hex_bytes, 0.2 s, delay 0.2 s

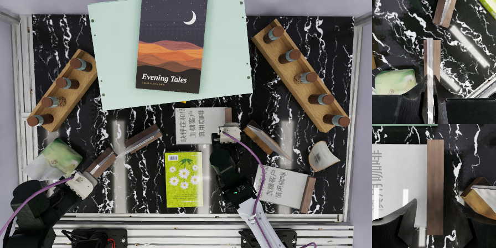R 148 960 -124, 7 68 73, 99 -15 4, 51. L -286 807 -236, 41 81 42, 71 1 -71, 6. Camera 1006, 1 100 -10, 100 -1 0

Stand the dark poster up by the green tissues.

7F77F87FA7F580D7FC9C67D68178227EF7E27F4836
